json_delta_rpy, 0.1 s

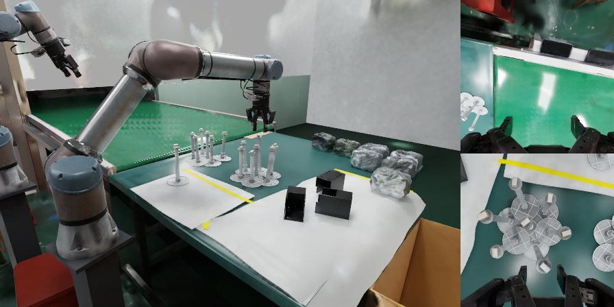R 782 -410 191, -1 -1 -100, 0 100 -1, 49. L 376 364 423, 47 1 -88, 0 100 1, 88. Camera -303 -982 489, 78 53 -32, 56 -83 0

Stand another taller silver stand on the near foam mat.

{"right": {"position": {"x": 0.1, "y": 0.3, "z": -7.4}}}
